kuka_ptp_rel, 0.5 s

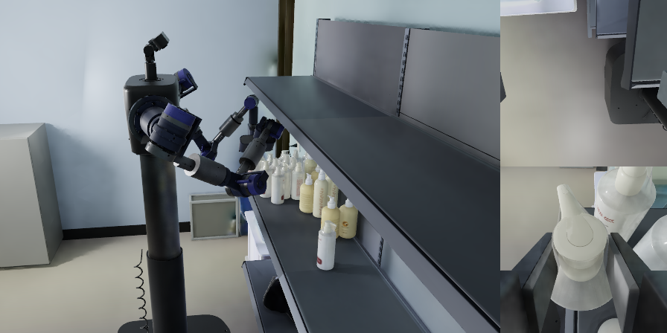R joints 149 -105 -119 -62 47 80 -33, 380 252 179, -1 71 -71, 100 1 0, 25. L joints 59 82 -92 -109 -13 139 -18, 408 470 97, -1 -1 -100, -3 -100 1, 90. Camera 85 -1766 870, 13 93 -34, 99 -14 0

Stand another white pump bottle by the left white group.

R: PTP_REL {A1 1.16, A2 2.45, A3 -1.01, A4 3.44, A5 3.15, A6 -2.46, A7 -2.52}
R: GRIP(0.0)
